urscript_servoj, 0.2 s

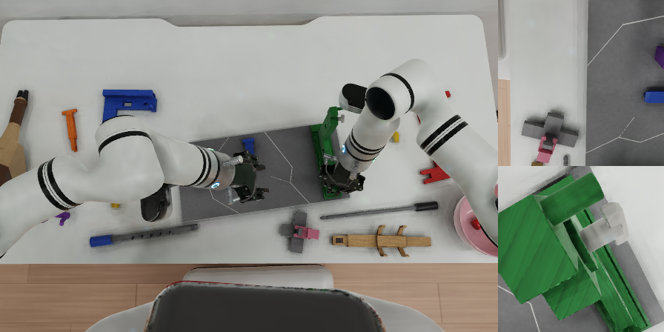R joints 47 103 -118 -62 60 91 56, 269 -163 67, -25 8 -97, -33 -94 1, 10. L joints -43 -99 126 101 120 71 -345, 275 -5 163, 6 -46 -89, 99 13 0, 38. Camera 145 3 861, 22 1 -98, -2 -100 -2
servoj([0.8184, 1.7994, -2.0650, -1.0738, 1.0537, 1.5824, 0.9732]) # right
rq_move(212) # right
servoj([-0.7551, -1.7252, 2.2020, 1.7545, 2.0966, 1.2401, -6.0162]) # left
rq_move(92) # left

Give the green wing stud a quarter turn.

servoj([0.7636, 1.7902, -2.0341, -1.1267, 1.0402, 1.5691, 1.0987]) # right
rq_move(233) # right
rq_move(90) # left
